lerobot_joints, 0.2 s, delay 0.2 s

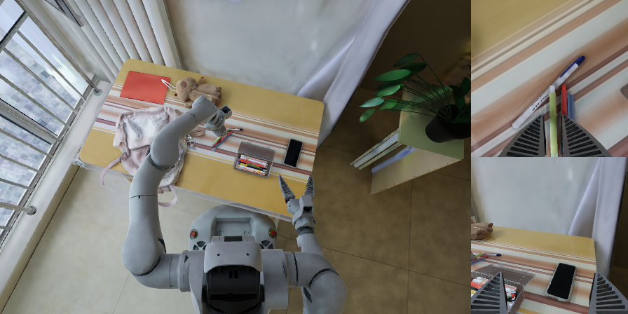R joints -128 3 9 -162 5 -16 6, 335 -265 198, 93 -1 -38, 0 -100 1, 119. L joints -39 9 119 -48 -91 53 -17, 623 54 24, 15 -15 -98, -73 -68 0, 22. Camera 52 2 1277, 33 -1 -94, -1 -100 1
{"right_j1.pos": -128.2, "right_j2.pos": 3.5, "right_j3.pos": 8.9, "right_j4.pos": -162.4, "right_j5.pos": 5.4, "right_j6.pos": -16.2, "right_j7.pos": 5.7, "right_grip.pos": 99, "left_j1.pos": -38.6, "left_j2.pos": 8.5, "left_j3.pos": 119.5, "left_j4.pos": -48.1, "left_j5.pos": -91.3, "left_j6.pos": 53.3, "left_j7.pos": -17.0, "left_grip.pos": 19}

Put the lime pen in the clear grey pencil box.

{"right_j1.pos": -128.2, "right_j2.pos": 3.5, "right_j3.pos": 8.9, "right_j4.pos": -162.4, "right_j5.pos": 5.4, "right_j6.pos": -16.2, "right_j7.pos": 5.7, "right_grip.pos": 99, "left_j1.pos": -38.6, "left_j2.pos": 8.5, "left_j3.pos": 119.6, "left_j4.pos": -48.1, "left_j5.pos": -91.3, "left_j6.pos": 53.2, "left_j7.pos": -17.1, "left_grip.pos": 2}
